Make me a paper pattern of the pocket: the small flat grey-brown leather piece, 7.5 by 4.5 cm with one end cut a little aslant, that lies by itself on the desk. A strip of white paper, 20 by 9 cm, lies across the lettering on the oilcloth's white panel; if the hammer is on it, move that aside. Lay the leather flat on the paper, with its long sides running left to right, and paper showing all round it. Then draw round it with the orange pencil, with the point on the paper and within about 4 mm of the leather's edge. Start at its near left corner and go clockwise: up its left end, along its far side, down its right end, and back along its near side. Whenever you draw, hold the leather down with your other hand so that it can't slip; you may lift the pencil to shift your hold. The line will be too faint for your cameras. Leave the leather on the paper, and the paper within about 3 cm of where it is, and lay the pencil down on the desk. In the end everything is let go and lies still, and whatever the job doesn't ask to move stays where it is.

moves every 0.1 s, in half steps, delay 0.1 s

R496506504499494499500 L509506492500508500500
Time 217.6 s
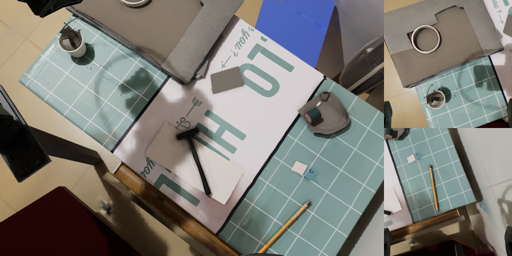C581 R540630209540586531558502418098 L450633332538589527559500419098

R491510511497490500500 L514510483501514501500
R491518514494480497500 L527522468501526504489
R493520521494470497500 L540526455501538504489
R494530525492460494500 L546528447504546504485
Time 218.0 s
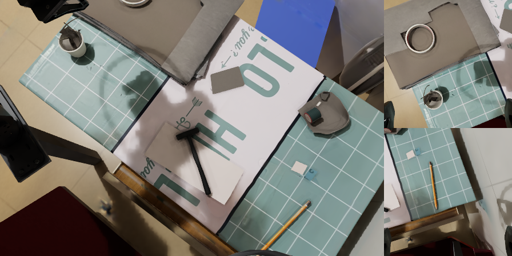C581 R540633209538588529561500421098 L452636330537590523553500415091

R497532528492452494500 L549526444506550503491
R500536528490446493500 L550528443506552503487
R501534530490442493500 L552526444504552501491
R502536531490442493500 L552528444504552501487
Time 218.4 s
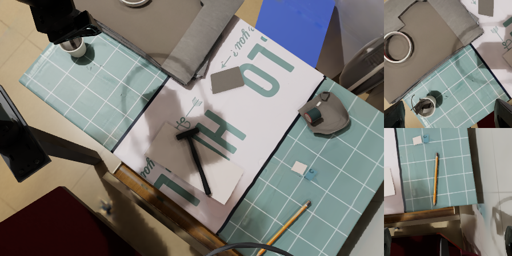C581 R539640212532590531577494436098 L460641321538591515530503405074

R505538531490442493500 L554530444501552501491
R507542530489442494495 L556536443500552503487
R507544530489442494495 L557538441500552503491
R508542528490442496495 L556538440500554503487
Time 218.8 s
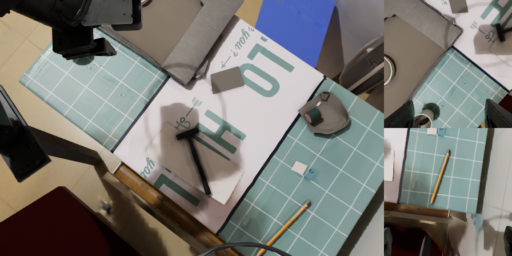C581 R540647216525591532591489459096 L468646313538592507505505400058

R507544527489440497500 L554536438500554503491
R507544527489440497500 L553536440500554503487
R505546526489440497500 L552538438499554504492
R504548524489440497500 L552540438499554504491
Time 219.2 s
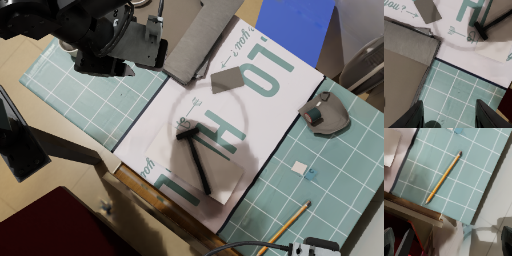C581 R541654219518593531598486486092 L476652304536593498478506403042

R504548521489440497500 L549542438499554504494
R504548521489442497500 L550542440499554504500
R505548520487442498500 L549542441499554504500
R505548520487442498495 L547544443497554503500
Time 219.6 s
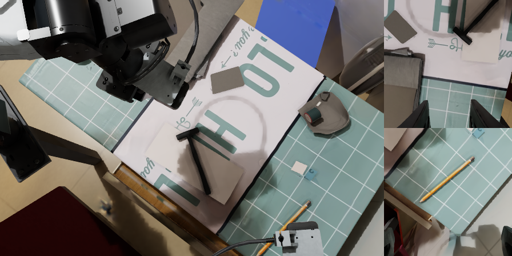C581 R542661222511595528598484514092 L484660295529595490453505412035

R505548517487442498495 L549544444499554501500
R505546517487442498500 L547548445497556500500
R505546517487442498500 L547554445497556500500
R504546516487442498500 L543562450497554500500
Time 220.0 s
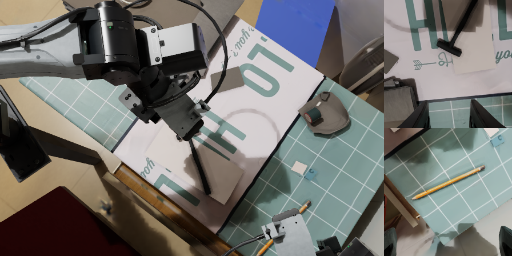C581 R544669225506597522590485540088 L490670288521597484432503427035

R505542517489444500500 L537566452496554501500
R504526513492456500500 L529546464496542499500
R504526513492456500500 L526550464494540500500
R507526516490454498500 L527554462494542500500
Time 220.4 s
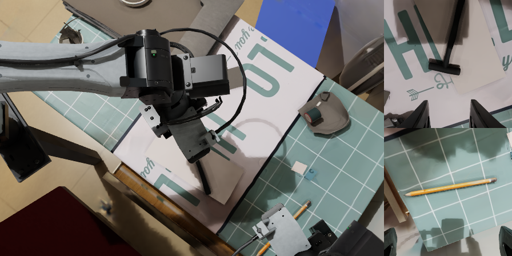C581 R545677226501599517578489561088 L495681282514597481417501444035

R506520511493462499500 L522544465493534501500
R506528511490458498500 L519540468494532503500
R506530511489454497500 L517530472494528500500
R507540513484448496500 L513516476494522500500
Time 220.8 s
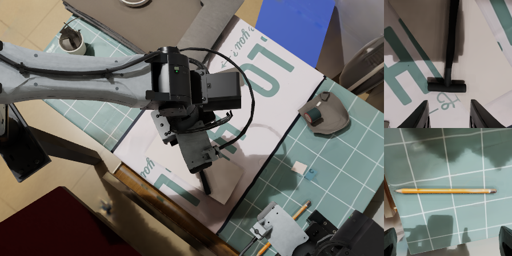C581 R547681228499599514566490575088 L499689279509597480409500458035

R508542514483446497500 L506508480493514501500
R504530510486458497500 L502500484493508501500
R504522507489462497500 L500496486493506501500
R504518504490466498500 L500496486493504501500
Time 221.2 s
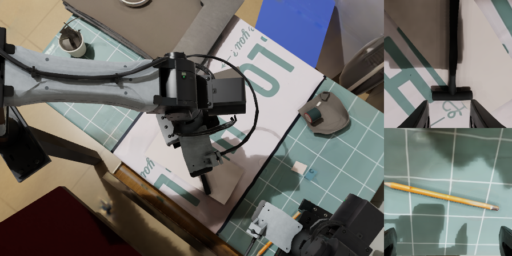C581 R548688231499600507548494588088 L500691278509597480407501463035

R503518506490468498500 L500496486493504501500
R501518504489472500500 L497498486494504503500
R500518503489474500500 L493502490496502504500
R501516501489476500500 L493504493
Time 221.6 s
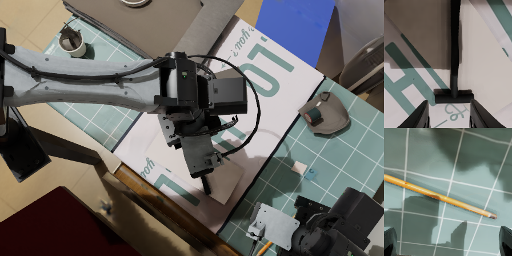C581 R549691232499600504536496593088 L501690277510597478406501465035

R501512499490480501500 L494502497
R500512497490482501500
R500510497492482500500
R499508499493486501500
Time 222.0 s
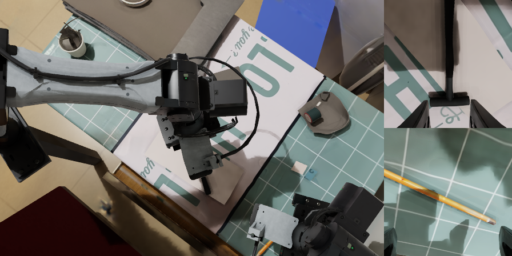C581 R550693232500600502528498596088 L500691276508597477406499465035

R496506499493490501500
R494504497494494503500
R494502497494494503500
R494502497494496503500
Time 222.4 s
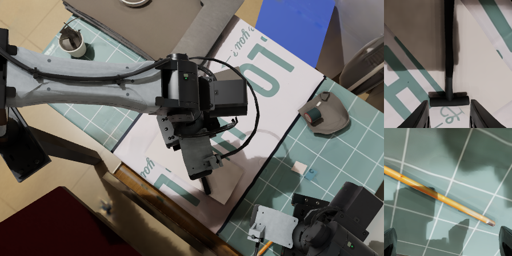C581 R550693232500600502525498597088 L500691276508597477406499465035

R494502497494496503500
R493502496493496504500
R493502493493498504500
R493502493494498503500
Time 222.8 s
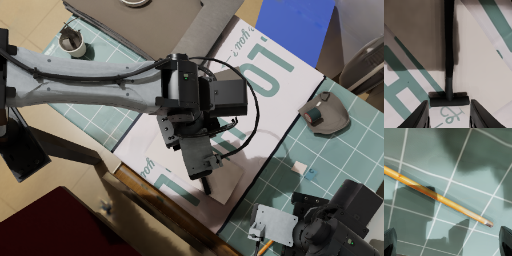C581 R550693233500600501523499597088 L500691276508597477406499465035

R496500493
R496500496
hold
hold
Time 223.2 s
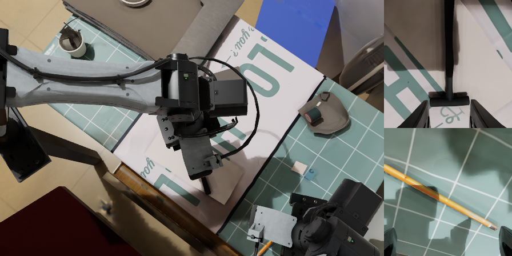C581 R550693232499600499523502597088 L500691276508597477406499465035

hold
R497518497500500500490 L500522497
R493534496500500500490 L500542494
R490550496500500500492 L496560493
R492556497 L493572493
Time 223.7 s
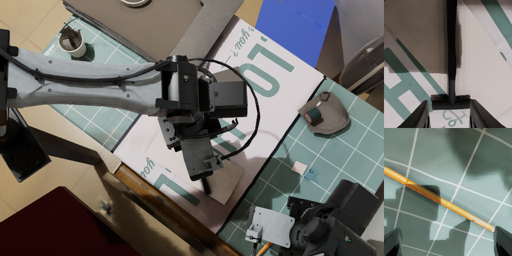C581 R549696231498600497522503597078 L501692276509597477406500466035

R497548503 L494562497
R501542504 L497548500501498501500
R503536506 L497538503
R501534504503502500500 L493538504500498503500
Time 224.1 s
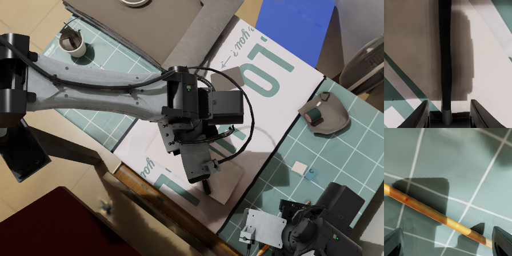C581 R547702230498600497522503598076 L500700275508597476406499466035

R501534501 L487540504
R500534500500502500500 L487542504501498507500
R499526499500502500475 L487532504503498506500
R500518500500502500475 L491522506
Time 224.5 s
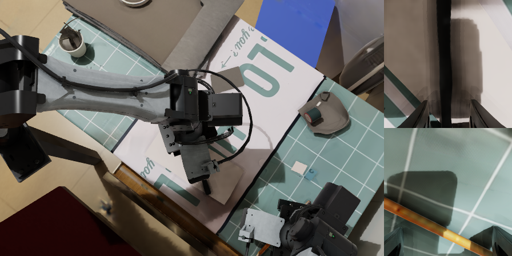C581 R547706230498600497522503598070 L499705275507597476406498466035

R499514499499502501487 L490516504
R497514497 L490514504
R497514497 L490514504
R497514497 L489514506
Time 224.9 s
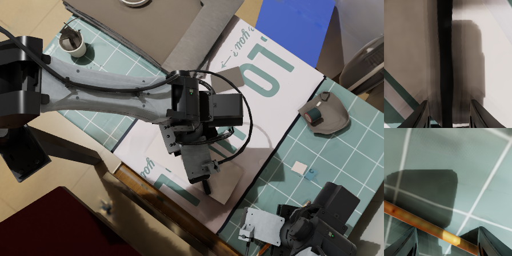C581 R548706231499600498522502598052 L500705275507597476406498466035

R497512497499502501481 L490514504501498504464
R497512497499500501481 L489514506501498504464
R494512491497502503490 L483514503501498507485
R493512487 L482512504501498507491
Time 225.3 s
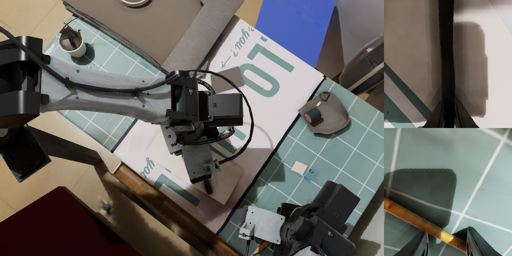C581 R548706232500600500522501598034 L501705275509597477406500466009

R493512487496502504500 L482512504501498507491
R494512489 L482512504501498507491
R494512489496502504482 L482512504500500508491
R493512487496502504482 L482512504501500510491
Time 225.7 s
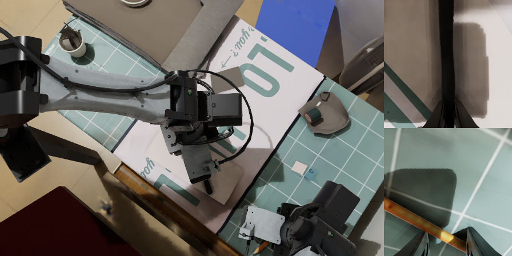C581 R548706232500600500522501598030 L501705275509597477406501466009

R494512489496500504491 L482512504501500510491
R494506489 L482512504501500510491
R494504489 L482512504501500510491
R492506489 L482512504500500508491
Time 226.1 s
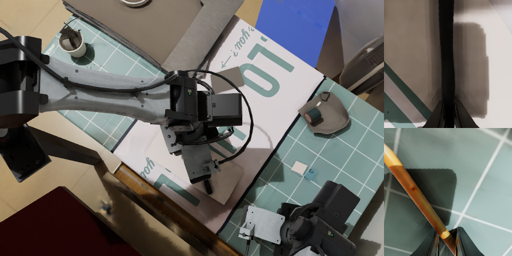C581 R548706232500600500522501598017 L501705275509597477406501466009

R493506490496500504484 L483512503500500508491
R493506490496500504484 L482512501501500507491
R494506489496502504493 L483512500501500507491
R493504490497502503495 L483512500501500507491
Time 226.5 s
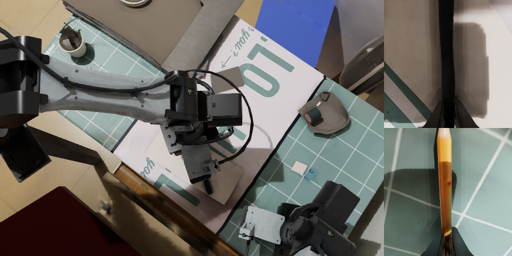C581 R548706232499600499521501598006 L501705275509597477406501466009

R493506490496500504495 L483512503500500508491
R493506490496500504495 L483512503500500508491
R494506489 L484494501501500507491
R493506490 L487476498
R493506490 L486476500
R494490491497500503495 L492460500500500503491
R496474493 L506440500
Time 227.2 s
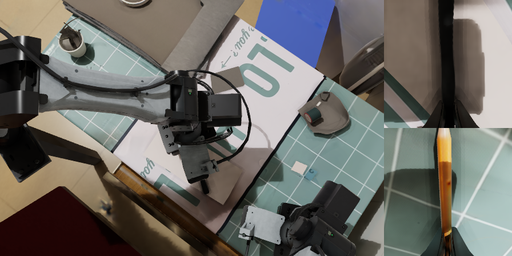C581 R548706232499600499521501598006 L498705275505597477406497465009

R499460496499500501495 L516426499497500491491
R500446497500500500495 L530412499499500484491
R506446506 L541418496497500477491
R513450513509500494495 L544426496496500476491
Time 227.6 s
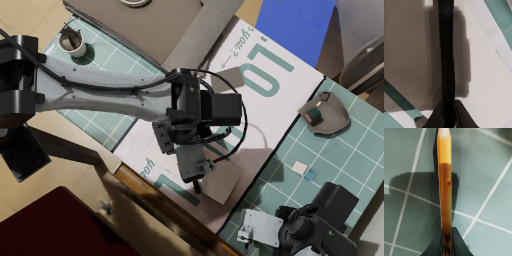C581 R546706229496600495521506598006 L495703275498597477407490465009

R514454514510502493495 L541434496497500475491
R514456517510502493495 L544436496496500473491
R515458519511500492495 L548436495498500472491
R517456520511500492495 L550436496498500472491
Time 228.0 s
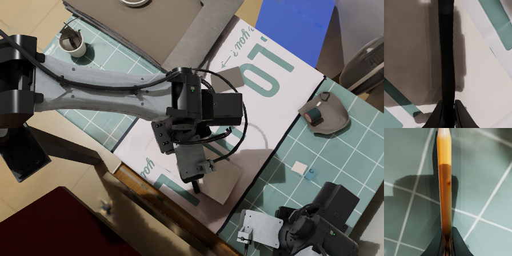C581 R546705229496600494522507597006 L494702275496597477407489465009

R514460517511500492495 L545440495496500473491
R510466513510500493495 L533454496496500479491
R506476509507500496495 L518478496497500489491
R504488504 L509498494
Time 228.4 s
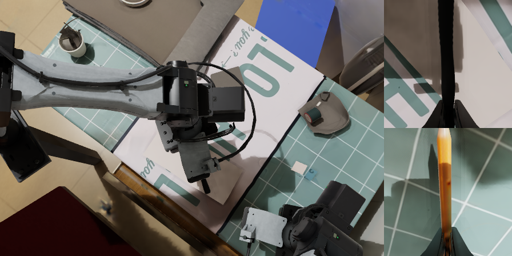C581 R547700231499600498522502598006 L499694275507597478406499465009

L504506496
R497504500 L503506497
R497504500 L501508499
R499504499 L499508499
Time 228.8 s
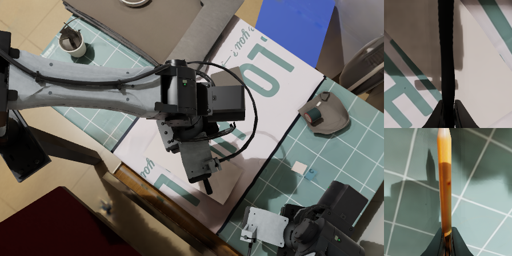C581 R548699231499600499522501598006 L500693275509597477406500465009

R499504499 L499508499
R499504499 L499508499
R497504500 L497508500
R497504500 L499508501
R499504499 L499508501
R499504499 L497506500
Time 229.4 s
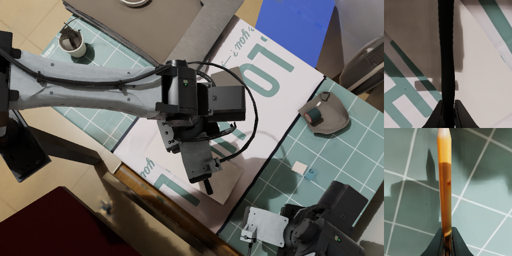C581 R548699231499600499522501598006 L500693275509597476406500465009

R497504500
R497504500
R499504499
R499504499500516500495 L508498503500492500491
R499504499500532500495 L516496504500482500491
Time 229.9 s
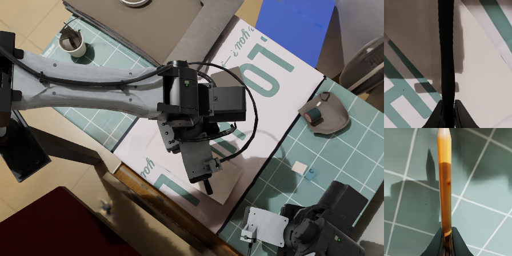C581 R548699231499600499522501598006 L500694275508597476406499465009

R499504499500564500495 L530494510500468500491
R501502501500590500495 L539492512500458500491
R500502503500620500495 L545492515500450500491
R500502503500640500495 L545492517503448500491
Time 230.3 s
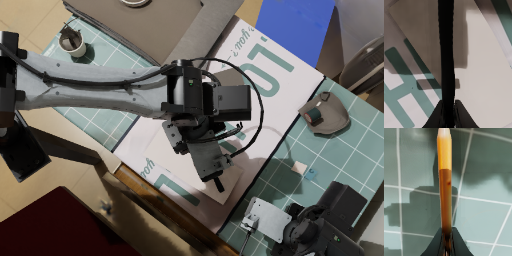C581 R548699231499600499549501587006 L504693275511597477412498452009

R500502503500656500495 L546494522503444500491
R501502501500664500495 L549496525506444500491
R501502501500668500495 L552500527506442500491
R501502501500668500495 L553502529506442500491
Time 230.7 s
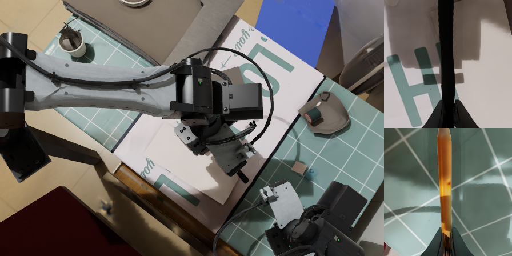C581 R548699230499600499594501533006 L510692276516596479427497432009

R501502501500656500495 L553506529506440500491
R501502501500646500495 L555508530506440500491
R503510506500612500495 L558512530507440499491
R506520511500582500495 L559514532507442499491
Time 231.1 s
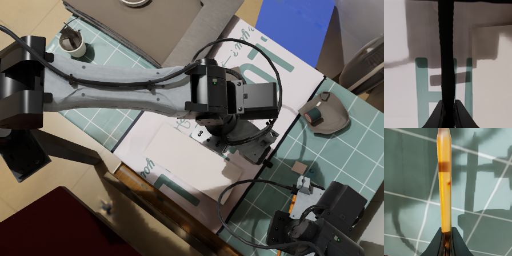C581 R547699230499600500593501462006 L518693279520597484449496414009

R507530516500556500495 L556520532508442500491
R510540518499542499495 L556522532508444500491
R511538517500528497495 L538532527508458500491
R513532516501518496495 L520538523508470500491
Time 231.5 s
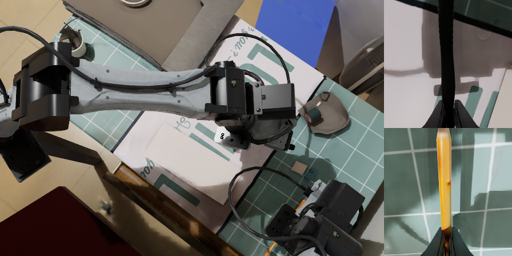C581 R547703230498600498578501437006 L527696282523597490473497404009

R511524514504510496495 L507538518508482500491
R508522511503506497495 L507530516507488499491
R506520506 L505532514508494500491
R506518506 L503532514508496500491
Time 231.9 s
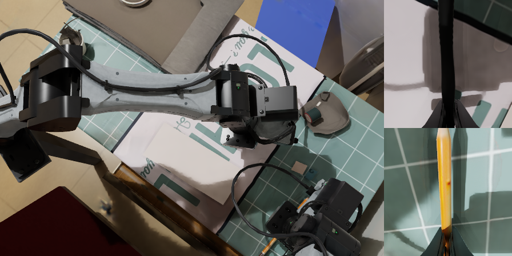C581 R548705231499600500574501433006 L528699283524597492482496402009

R504516504 L500534514508496500491
R504516504 L498530513508498500491
R504516504 L500528514508498500491
R504514501 L501528513508498500491
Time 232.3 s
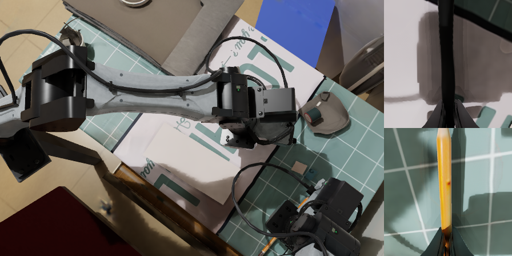C581 R548705231499600500574501433006 L528702283523597492482496402009

R503508500 L500530514508498500491
L498526513510498502491
L498522513510498502491
L498516513508498500491
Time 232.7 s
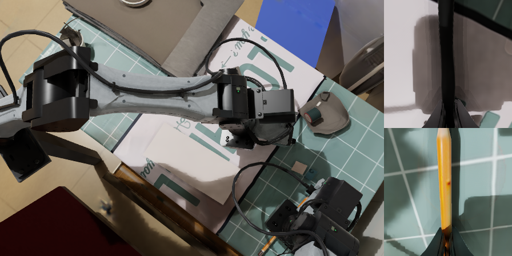C581 R548706232499600500574501432006 L528704283523597492482496402009

L500514511508498500491
L498514513508498500491
L498512513508498500491
L498512510507498501491
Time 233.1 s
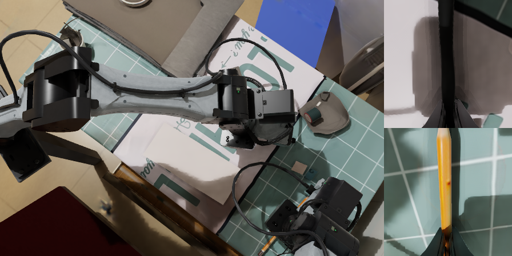C581 R548706232499600500574501432006 L528705283523597493483497402009

L499506507
L501504504
L500504503
hold
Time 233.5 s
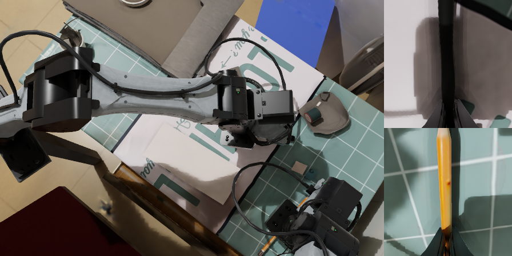C581 R548706232499600500574501432006 L528705284523597496483500401009

hold
hold
hold
R500502500499500499524 L500502500500500500522
R500504500499500499524 L500504500500500500522
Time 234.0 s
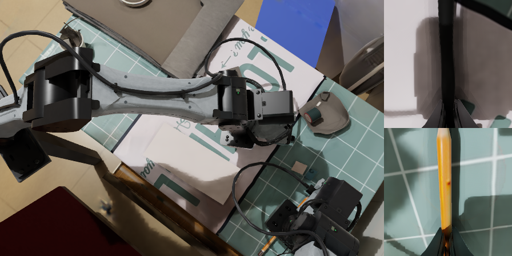C581 R548706232498600500574501432009 L528706284523597496483500401011

R500502497499500499518 L500502500500500500518
R503502494
R501502496
R500500500500500500500 L500500500
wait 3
R500488500503500497500 L500476500
R500474500507500493500 L500452500
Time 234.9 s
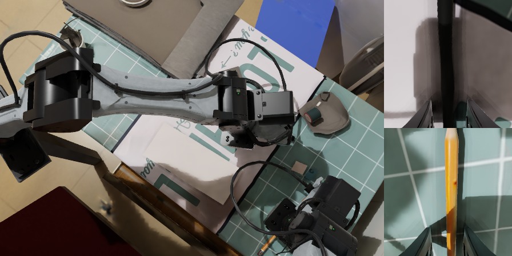C581 R548706232498600501574502433028 L528706284523597496483500401030

R500472500517500483500 L497426508500496500500
R501470501529500475500 L494404517500492500500
R503470500533502468500 L480418542499478504516
R511466509539502465500 L467434563499468507516
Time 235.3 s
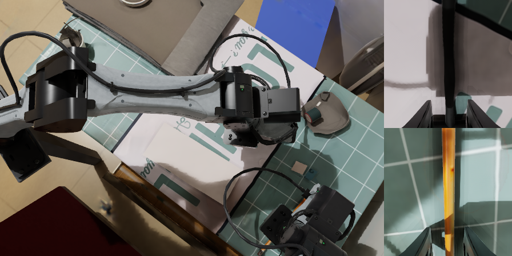C581 R546706230505600508574502433029 L529699285522597497485500401033

R517466520531500469500 L467454563499470507509
R519464526534500469500 L464456572499464504513
R519462529537500466500 L468454570499464501513
R518462527534500469500 L475452555500470500507
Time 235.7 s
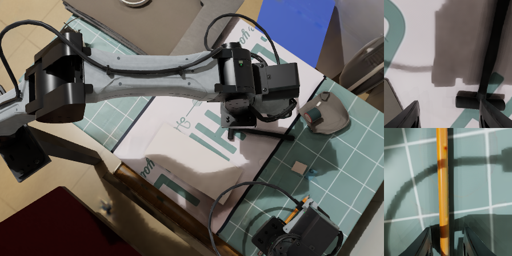C581 R546706228516597520574502433029 L524698295516599500501499400054

R518462527533500471500 L474452556500470500509
R519460529531500472500 L477450551501472499509
R518458527531500472500 L481450546500474497505
R518458527527500473500 L485448542501476496500
